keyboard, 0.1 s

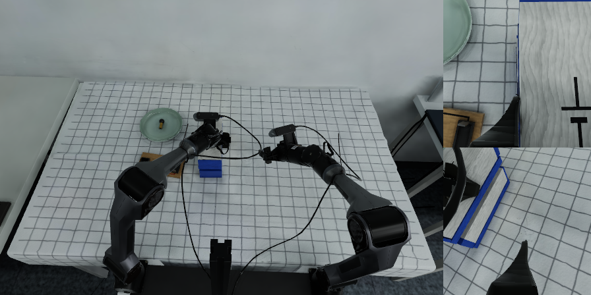R 179 792 519, -40 71 58, 90 17 40, 71. L -33 821 576, 1 86 51, 100 0 -1, 82. Camera 928, 1 83 56, 100 -1 0

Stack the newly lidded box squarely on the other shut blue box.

R> x1 L> f2 x41
